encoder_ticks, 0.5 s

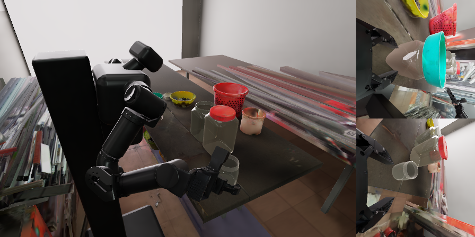R joints 35 -7 -58 -138 -5 40 74, 265 -436 139, 75 31 -58, 38 -92 -1, 103. L joints 39 48 29 -72 33 -30 -80, 230 465 27, 45 -74 -50, -86 -51 -1, 80. Camera -174 -873 762, 38 78 -50, 90 -43 1
2444,1966,1385,473,1991,2502,2884,103,2494,2591,2375,1232,2425,1711,1136,80

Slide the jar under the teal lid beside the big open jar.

2444,1966,1385,473,1991,2502,2884,103,2549,2586,2376,1129,2417,1770,1232,80
